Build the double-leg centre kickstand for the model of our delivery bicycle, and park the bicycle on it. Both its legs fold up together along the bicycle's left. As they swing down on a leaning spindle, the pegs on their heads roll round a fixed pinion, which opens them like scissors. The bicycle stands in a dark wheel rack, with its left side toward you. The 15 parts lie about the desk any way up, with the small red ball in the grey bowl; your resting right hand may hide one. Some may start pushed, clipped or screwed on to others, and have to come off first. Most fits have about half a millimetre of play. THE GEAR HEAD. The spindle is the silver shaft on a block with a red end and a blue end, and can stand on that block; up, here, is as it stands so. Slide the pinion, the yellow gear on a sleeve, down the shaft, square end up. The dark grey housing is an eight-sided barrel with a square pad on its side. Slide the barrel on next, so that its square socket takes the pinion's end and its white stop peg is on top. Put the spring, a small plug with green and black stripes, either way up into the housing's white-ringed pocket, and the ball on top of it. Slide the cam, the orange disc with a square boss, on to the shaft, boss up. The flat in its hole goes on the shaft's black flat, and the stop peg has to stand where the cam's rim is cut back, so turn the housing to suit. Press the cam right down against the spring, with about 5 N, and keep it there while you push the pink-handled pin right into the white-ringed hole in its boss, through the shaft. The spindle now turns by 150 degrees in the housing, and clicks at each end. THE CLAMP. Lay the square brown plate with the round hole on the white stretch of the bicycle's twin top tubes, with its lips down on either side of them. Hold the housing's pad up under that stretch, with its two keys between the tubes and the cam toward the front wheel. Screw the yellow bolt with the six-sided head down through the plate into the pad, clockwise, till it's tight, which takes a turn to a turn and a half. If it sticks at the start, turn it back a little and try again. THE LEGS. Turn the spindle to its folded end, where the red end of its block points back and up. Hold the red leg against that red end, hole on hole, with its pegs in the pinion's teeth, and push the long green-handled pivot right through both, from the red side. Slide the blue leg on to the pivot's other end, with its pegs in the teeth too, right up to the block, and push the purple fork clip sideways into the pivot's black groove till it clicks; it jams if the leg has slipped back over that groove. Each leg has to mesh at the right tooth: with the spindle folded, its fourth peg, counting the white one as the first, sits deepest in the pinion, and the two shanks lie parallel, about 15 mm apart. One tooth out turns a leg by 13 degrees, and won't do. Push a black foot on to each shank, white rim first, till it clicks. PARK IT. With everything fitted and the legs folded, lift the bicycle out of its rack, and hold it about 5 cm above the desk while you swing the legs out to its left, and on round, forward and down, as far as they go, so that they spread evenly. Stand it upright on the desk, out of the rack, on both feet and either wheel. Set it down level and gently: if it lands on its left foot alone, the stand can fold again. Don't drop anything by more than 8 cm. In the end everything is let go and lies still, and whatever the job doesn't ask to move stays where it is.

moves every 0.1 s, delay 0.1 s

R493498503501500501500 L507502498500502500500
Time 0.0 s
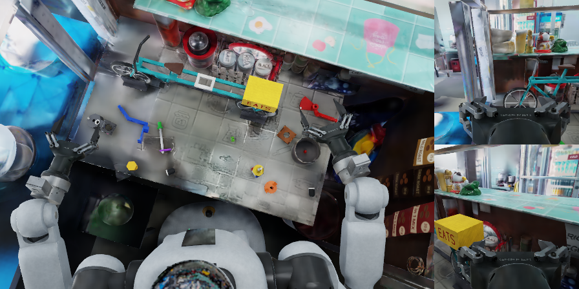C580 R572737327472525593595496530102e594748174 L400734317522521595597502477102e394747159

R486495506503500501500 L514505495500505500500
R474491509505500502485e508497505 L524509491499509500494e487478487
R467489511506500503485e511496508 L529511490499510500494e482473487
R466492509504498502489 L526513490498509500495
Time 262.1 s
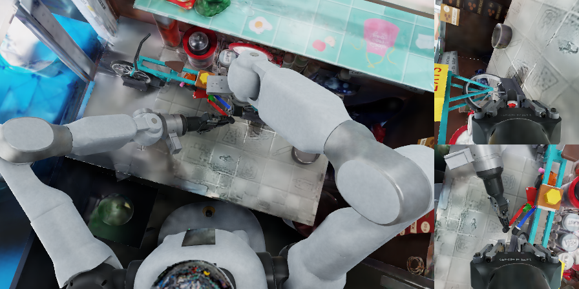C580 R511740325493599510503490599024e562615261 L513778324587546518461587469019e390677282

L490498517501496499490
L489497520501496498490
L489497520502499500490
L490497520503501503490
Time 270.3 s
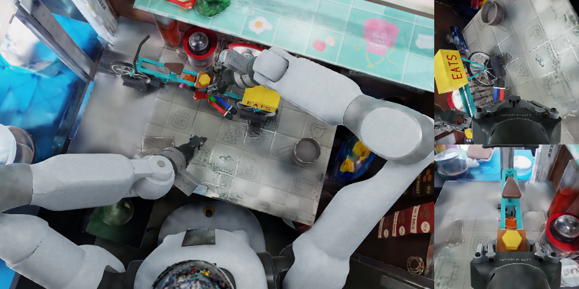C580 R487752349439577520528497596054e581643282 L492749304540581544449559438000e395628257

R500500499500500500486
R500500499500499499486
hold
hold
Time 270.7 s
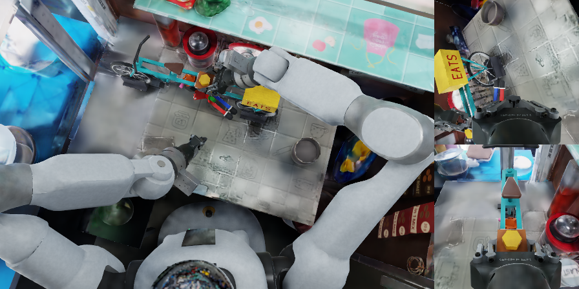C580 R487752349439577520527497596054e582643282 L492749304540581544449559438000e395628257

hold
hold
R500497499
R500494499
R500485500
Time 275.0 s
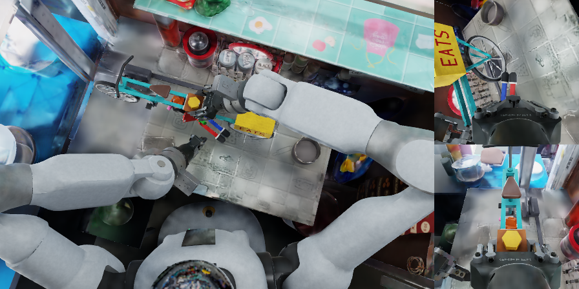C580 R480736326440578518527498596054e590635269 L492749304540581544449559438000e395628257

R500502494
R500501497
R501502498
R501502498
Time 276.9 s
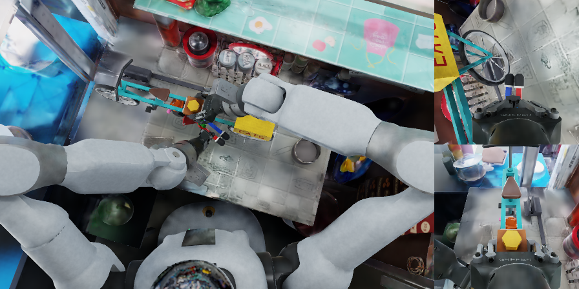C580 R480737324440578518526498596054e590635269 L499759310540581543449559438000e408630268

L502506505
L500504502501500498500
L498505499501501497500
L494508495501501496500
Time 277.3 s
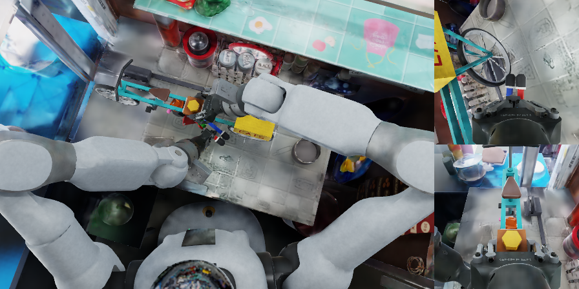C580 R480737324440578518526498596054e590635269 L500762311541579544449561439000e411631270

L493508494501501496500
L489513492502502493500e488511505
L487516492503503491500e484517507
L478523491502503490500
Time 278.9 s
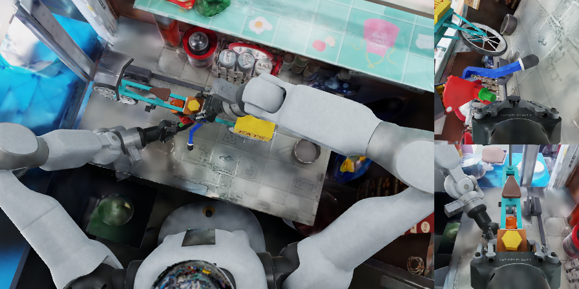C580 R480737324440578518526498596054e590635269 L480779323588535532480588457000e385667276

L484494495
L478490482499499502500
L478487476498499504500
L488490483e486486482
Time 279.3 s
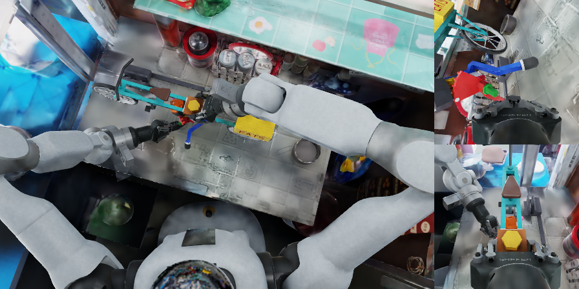C580 R480737324440578518526498596054e590635269 L473776321587537532479588457000e382663273

L499488478495499507500e494472481
L504482469492499513500
L509477466493500513500
L508483468494500511500
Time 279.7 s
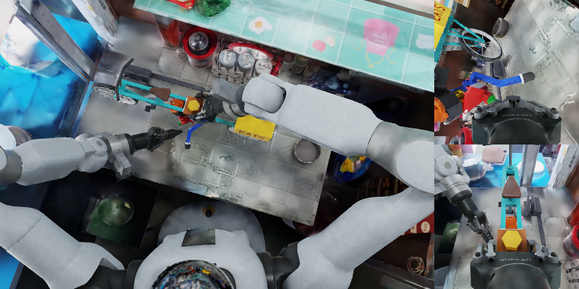C580 R480737324440578518526498596054e590635269 L472771312581551531468581450000e381650265

L504491481496500506500
L502497492e498495494
L499501498e495503498
hold
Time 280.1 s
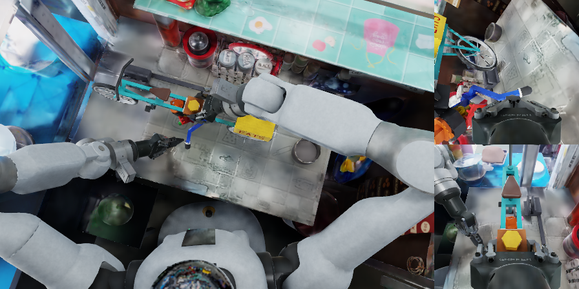C580 R480737324440578518526498596054e590635269 L473768306576558528462575446000e384640260

hold
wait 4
L507499497
L514499493501500501500
L522504493
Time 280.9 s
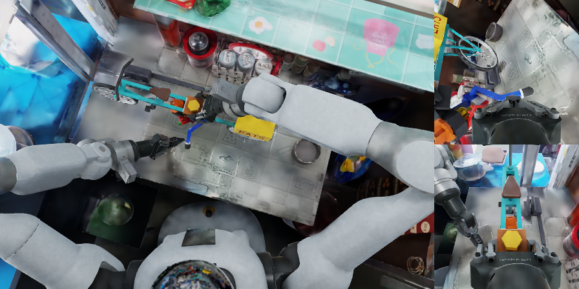C580 R480737324440578518526498596054e590635269 L475767306576558529462576447000e384641261

L526510495500500502500
L522513500
L518513501e506515517
L505511505e499513509
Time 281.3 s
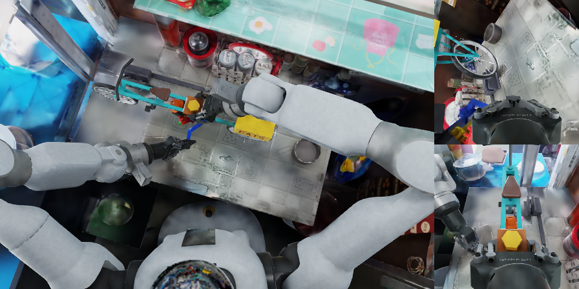C580 R480737324440578518526498596054e590635269 L484771305575559529461576448000e388643267

L496507507
L489508510
L487510511
L491508508
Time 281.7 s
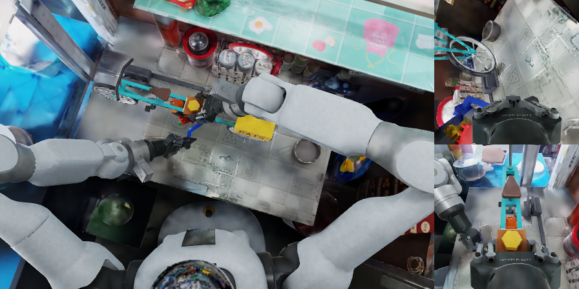C580 R480737324440578518526498596054e590635269 L483773308575559529461576448000e387647269

L492506508
L492506507
L492506508
L493505507
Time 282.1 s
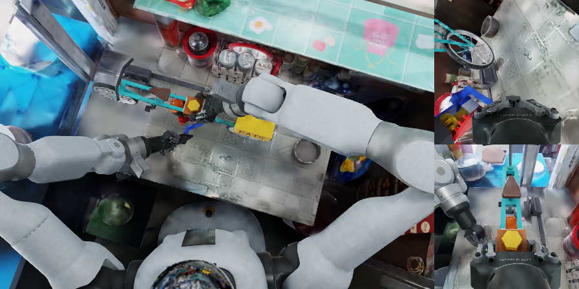C580 R480737324440578518526498596054e590635269 L480776311575559529461575448000e387648269

L494505506
L494505506
L496504504
L497502504
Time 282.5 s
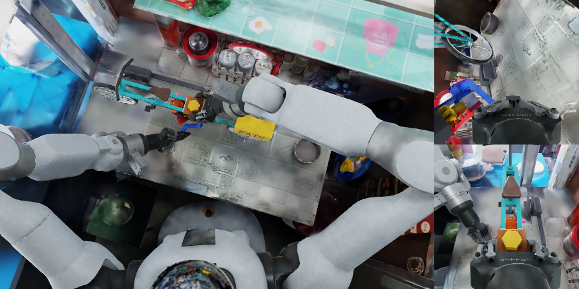C580 R480737324440578518526498596054e590635269 L478777313575560529460575448000e387649270

L497502504
L496502504
L496503503
L497503502
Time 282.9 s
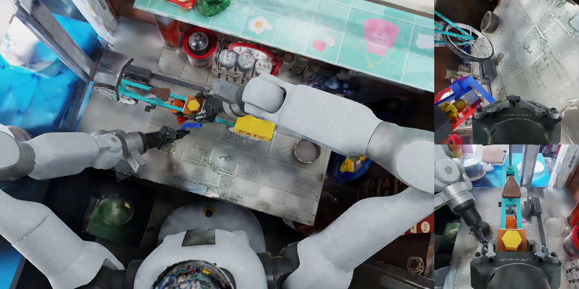C580 R480737324440578518526498596054e590635269 L478777314575559529461576448000e387649270

L498502501
L498502501
L498502501
L498502501
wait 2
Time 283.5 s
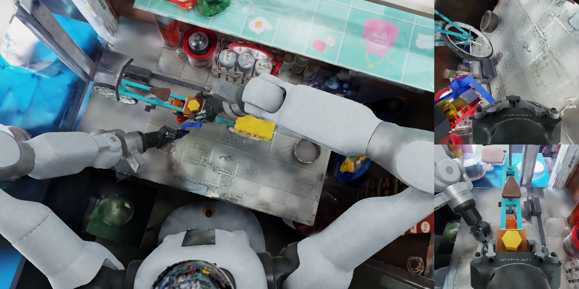C580 R480737324440578518526498596054e590635269 L477777314575559529461575447000e386650270

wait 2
L502499497
L504498495
L501493489
L497488484500501499500
L487482483
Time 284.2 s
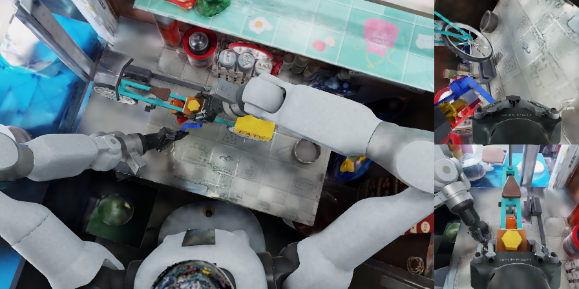C580 R480737324440578518526498596054e590635269 L476776312575560530461575447000e386648268

L479478484
L478478488
R500502499 L478479487e482485465
R499505498499500501490 L477478487e482485462
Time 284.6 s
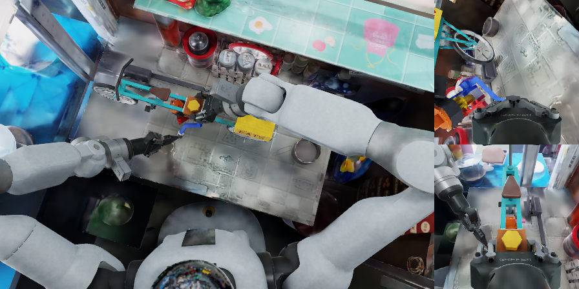C580 R480737324440578518526498596054e590635269 L468769307575559529461575447000e380641257

R499506498 L477478488
R499512496499501502490 L480480489
R500516495499501503490 L484484490
R501514495 L492490493
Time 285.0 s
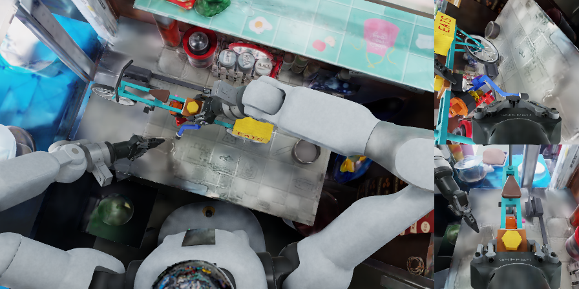C580 R479740323438576517527500596054e590637270 L458761303575559529461575447000e376636244

R501513496499500502490 L499496496
R499512497499500503490 L502498497
R500514495 L502498498
R501512496 L502498498
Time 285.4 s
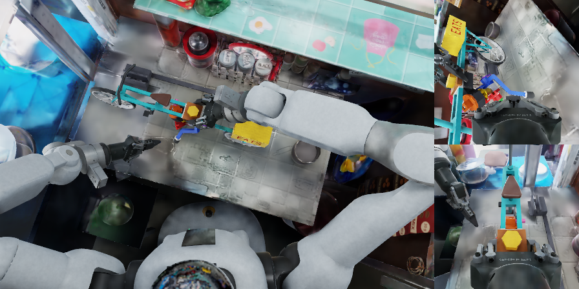C580 R478744321435575516527502596054e592640272 L456759302575559530461575447000e376634241

R500509498500500501490 L502499498
R500508498 L503499498
R501507498 L502499499
R501505499e504506502
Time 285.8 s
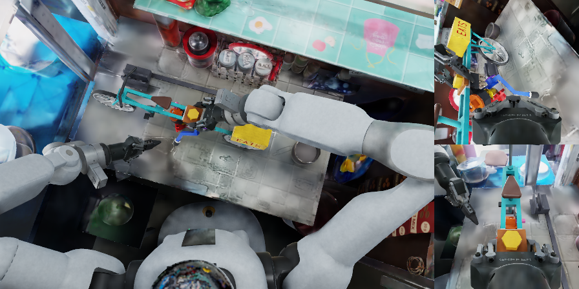C580 R478747320435574516527503596054e592642274 L457759302575559529461575447000e376634241

R500504500e504506502
R500504500
R500504500
R500504500
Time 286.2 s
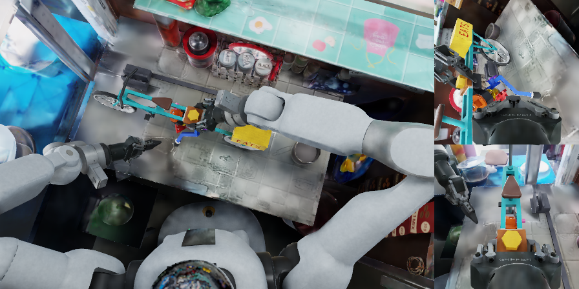C580 R478749320435574515527503596054e592643274 L457759302575559529461575447000e376634241

R500503501
R500502501
R501502500
R501502500
R501502500
R501502501
R501502501
R501502501
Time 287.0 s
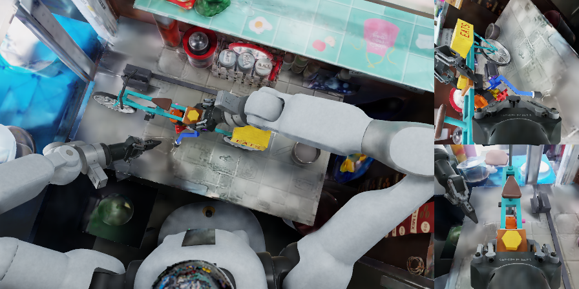C580 R478749320434574515526503596054e592644275 L457759302575559529461576447000e376634241

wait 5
R501501500500500500531
R501501500500500500530
R501501499499500500524
R500501497499500500507
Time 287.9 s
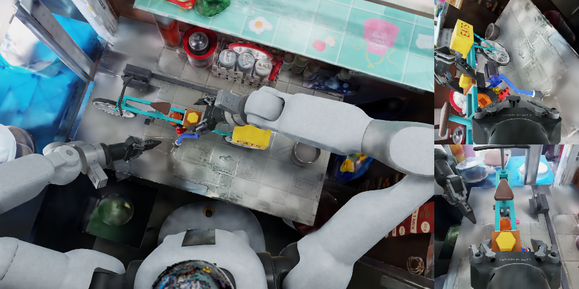C580 R478749321434574516527502596079e592644275 L457759302575559529461576447000e376634241

R500501496
R500501496
R500501497
hold
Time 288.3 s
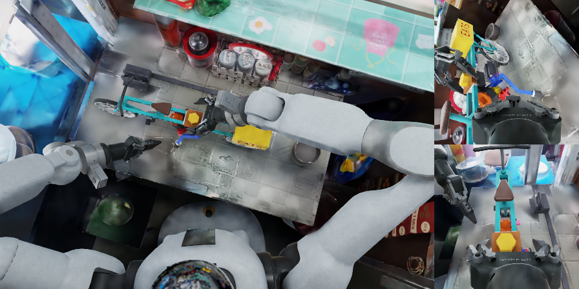C580 R478749321434574516527503596083e593644275 L457759302575559529461576447000e376634241

hold
hold
R502497500
R505493499
R509485499
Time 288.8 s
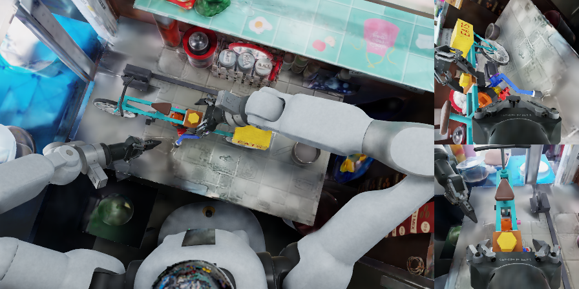C580 R479749320434574516527503596083e593644274 L457759302575559529461576447000e376634241

R511479498
R514475500
R516474500500500499500e517497479
R519473505499500494500e508490481
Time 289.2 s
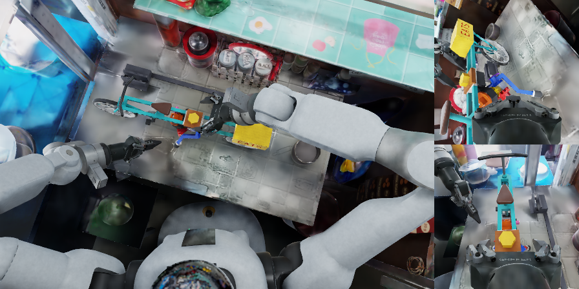C580 R484742319435574515527504596083e597641268 L457759302575559529461576447000e376634241

R520472510499499491500
R521471518500499488500
R523475521499499486500
R517481518499500489500e468467492
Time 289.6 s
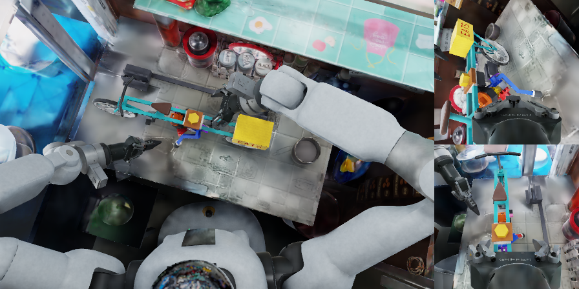C580 R493732322446584511526504596083e596635262 L457759302575559529461576447000e376634241

R511486516500500493500e468469492
R507493509501500495500
R503496506
R500499502
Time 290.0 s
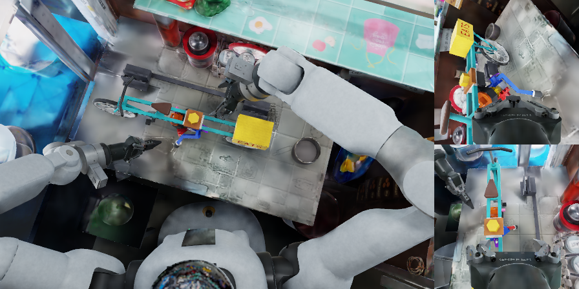C580 R497728326454588510526503596083e587626260 L457759302575559529461576447000e376634241

hold
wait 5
L500500500500500500540
L500500500500500500540
L500500499500500500540
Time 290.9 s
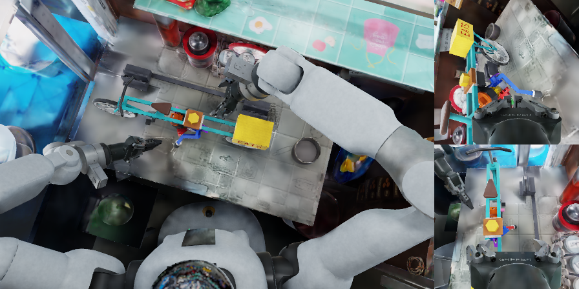C580 R497728327454588511526502596083e587625260 L457759302575559529461576447017e376634241

L500500500500500500540
L500500500500500500530
L500500500500500500519
L500500500500500500506
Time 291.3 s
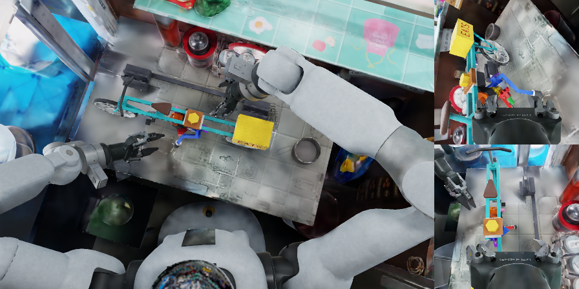C580 R497728327454588511526502596083e587625260 L457759302575559529461576448066e376634241

hold
hold
hold
hold
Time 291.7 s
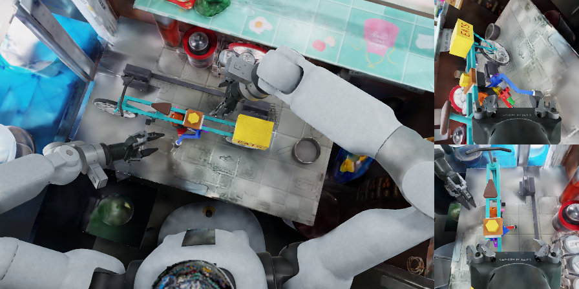C580 R497728327454588511526502596083e587625260 L457759302575559529461576448069e376634241

hold
hold
hold
hold
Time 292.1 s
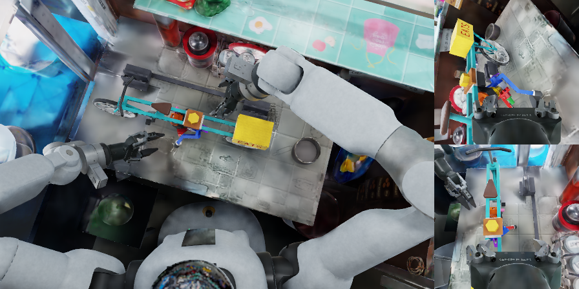C580 R497728327454588511526502596083e587625260 L457759302575559529461576448069e376634241

hold
hold
hold
hold
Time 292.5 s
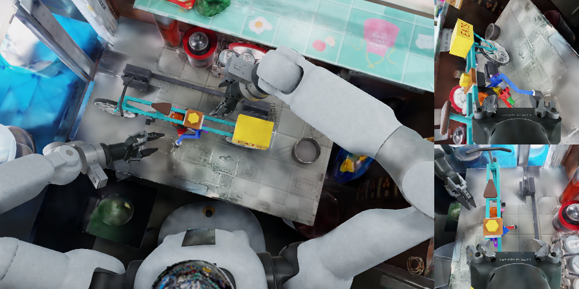C580 R497728327454588511526502596083e587625260 L457759302575559529461576448069e376634241

done
